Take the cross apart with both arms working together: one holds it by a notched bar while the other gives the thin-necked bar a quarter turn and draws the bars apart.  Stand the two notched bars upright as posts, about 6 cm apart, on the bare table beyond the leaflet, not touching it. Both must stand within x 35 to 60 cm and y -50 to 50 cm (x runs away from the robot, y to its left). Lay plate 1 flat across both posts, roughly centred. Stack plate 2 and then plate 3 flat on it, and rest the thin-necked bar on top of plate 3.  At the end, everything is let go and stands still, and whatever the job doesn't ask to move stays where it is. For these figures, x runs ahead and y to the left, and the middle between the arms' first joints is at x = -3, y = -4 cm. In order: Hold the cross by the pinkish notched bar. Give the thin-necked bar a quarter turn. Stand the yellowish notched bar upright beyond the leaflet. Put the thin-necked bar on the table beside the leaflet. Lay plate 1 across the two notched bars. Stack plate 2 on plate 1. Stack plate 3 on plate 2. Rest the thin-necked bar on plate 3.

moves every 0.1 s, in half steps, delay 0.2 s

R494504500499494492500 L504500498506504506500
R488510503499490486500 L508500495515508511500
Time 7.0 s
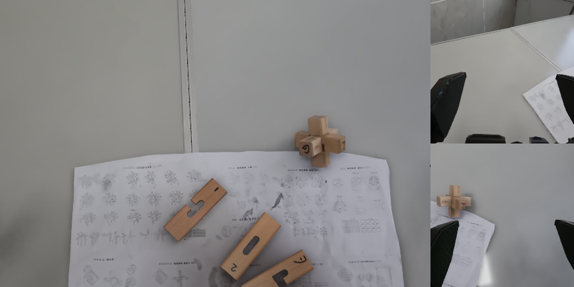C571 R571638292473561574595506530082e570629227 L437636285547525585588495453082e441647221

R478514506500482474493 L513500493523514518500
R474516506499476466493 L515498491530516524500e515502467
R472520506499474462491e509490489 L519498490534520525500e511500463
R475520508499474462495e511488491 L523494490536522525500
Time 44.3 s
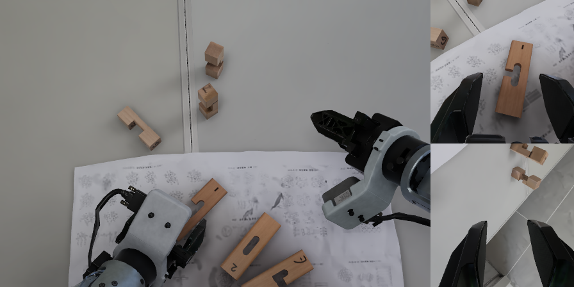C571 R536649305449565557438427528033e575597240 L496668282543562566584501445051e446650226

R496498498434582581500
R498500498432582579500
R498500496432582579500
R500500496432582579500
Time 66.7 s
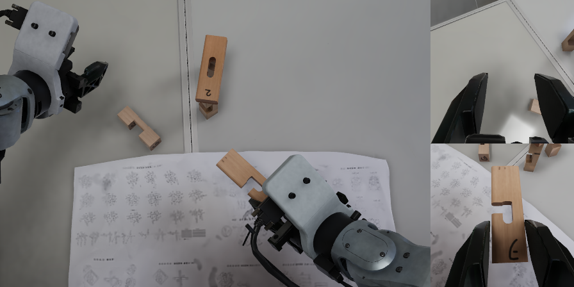C571 R516654286448565556574501568028e575602239 L467650327536564568589499454042e432623257

R490488555502550498490 L496498500
R490490553502550500490
R490490555502550500490
R492490555502550500490
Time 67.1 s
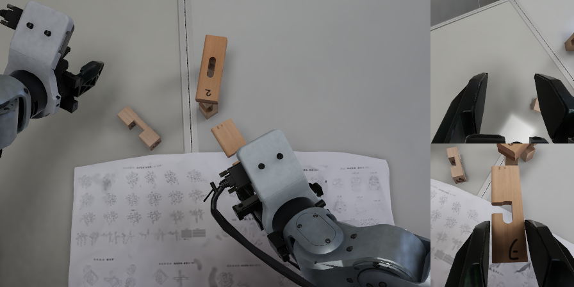C571 R512654294466565568589501545028e569610247 L466650327535564569589500455042e432623256

R490488555502550500490e439542537
R499488538502536500490e459534519
R501488536502532500490
R503486536504532500490
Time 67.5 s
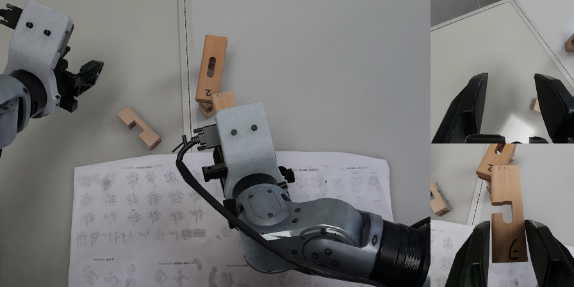C571 R509654302485565574598500519028e560617254 L466650327535563569589499455042e432623256

R491488535504530502490
R500488526504522502490
R500486522504518502490e472518504
R498488520504516502490e472520502
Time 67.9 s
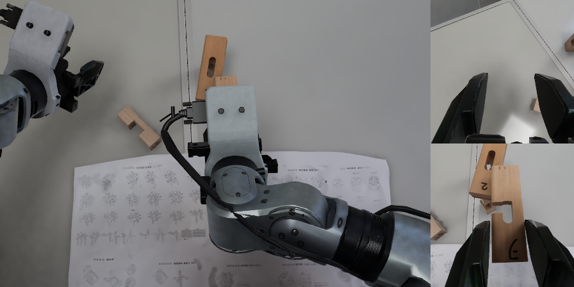C571 R508654307497565576600500504028e553620257 L466650327535563569589500455042e432623256

R494486523504516502490
R502482524506516500490
R498484520506514500490
R498484520506514500490
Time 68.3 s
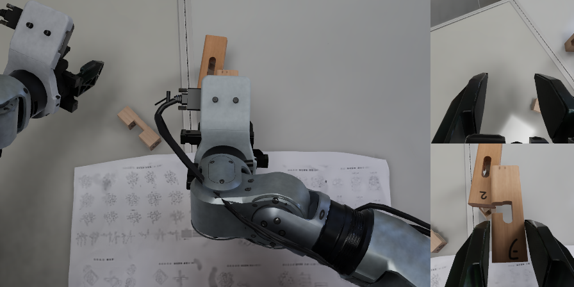C571 R507654309505567575600500494028e548623258 L466650327535563569589500455042e432623256

R498484520506512500490e474510502
R499486514506508502490e482512499
R501486510506504500490
R503484508506502500490
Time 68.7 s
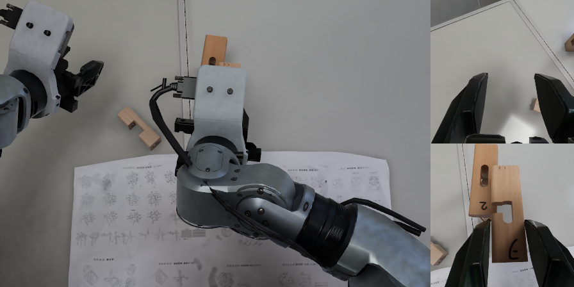C571 R506654311510566574599499487028e545624259 L466650327535563569589500455042e432623256

R498486506
R496486506
R496486506
R498490504
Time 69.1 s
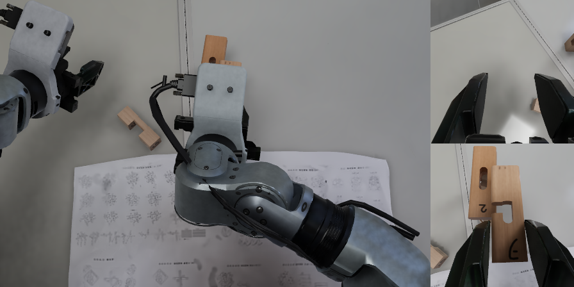C571 R507654312511566574599500485028e544625258 L466650327535563569589500455042e432623256

R498492502
R498496500
hold
hold
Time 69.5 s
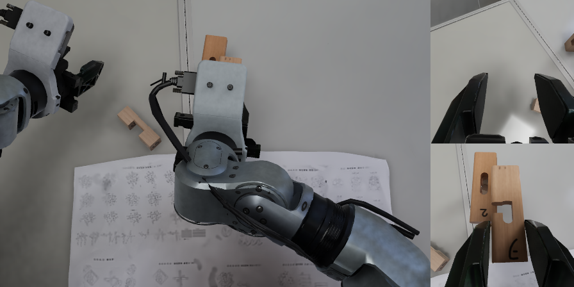C571 R507652313511565575599500485028e543625258 L466650327535563569589500455042e432623256

hold
hold
R493500517
R487502533
R484508553500504498490
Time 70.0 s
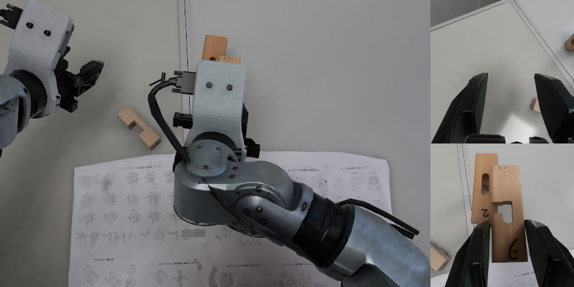C571 R506652313511564576599500485028e543624259 L466650327535563569589500455042e432623256

R485514563498506498490
R496522546498506496490
R508526525498506496490e476504500
R511524507e489514493
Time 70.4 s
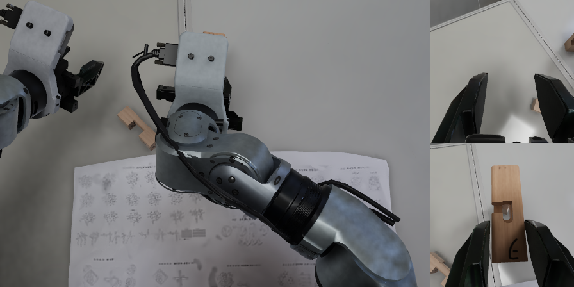C571 R501652322510564576599501485028e536621261 L466650327535563569589500455042e432623256

R506516504
R506510502
R504508500
R502508500
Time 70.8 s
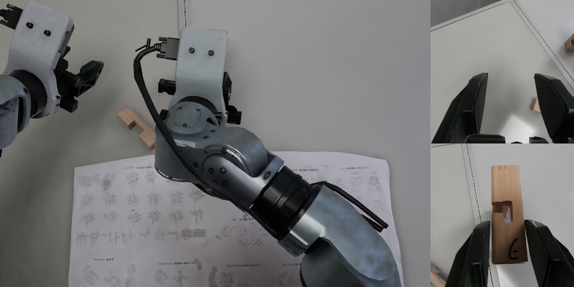C571 R502655324513564576599500483028e534622261 L466650327535563569589500455042e432623256

R502506500
R502506500498500498515
R502504498498500498515
R502504498500500498512
